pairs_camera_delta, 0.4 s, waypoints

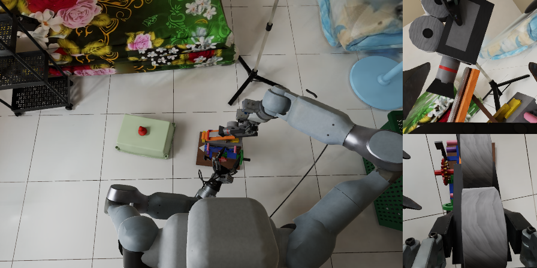R 186 -25 1176, -23 29 93, 11 -94 32, 48. L 143 79 1209, 50 -86 6, 73 46 51, 101. Camera 1515, 0 -32 -95

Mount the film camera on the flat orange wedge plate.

R: position x=-6 y=+1 z=+1 rotation rx=+0.0 ry=+0.1 rz=+0.0 grip=-14 | L: position x=+0 y=+0 z=+0 rotation rx=+0.1 ry=+0.0 rz=+0.0 grip=+1
